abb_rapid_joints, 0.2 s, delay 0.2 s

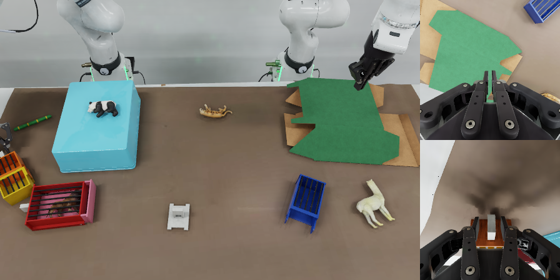R joints -25 11 -15 -134 61 136 57, 472 -668 26, 47 34 -82, -58 81 0, 39. L joints -9 -23 5 -125 2 103 -20, 434 421 288, 0 0 -100, 34 -94 0, 8. Camera 1052 -30 889, -59 4 -81, 4 100 2
T_ROB_R: MoveAbsJ [-25.2,10.9,-15.3,-134.0,60.9,136.2,57.2], vmax, fine, tool0;
T_ROB_R: g_MoveTo 38.9;
T_ROB_L: MoveAbsJ [-8.6,-23.2,5.2,-125.4,1.8,102.8,-20.4], vmax, fine, tool0;
T_ROB_L: g_MoveTo 8.4;

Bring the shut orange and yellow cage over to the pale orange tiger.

T_ROB_R: MoveAbsJ [-25.5,10.9,-14.6,-134.0,60.9,136.9,57.2], vmax, fine, tool0;
T_ROB_R: g_MoveTo 38.3;
T_ROB_L: g_MoveTo 8.5;
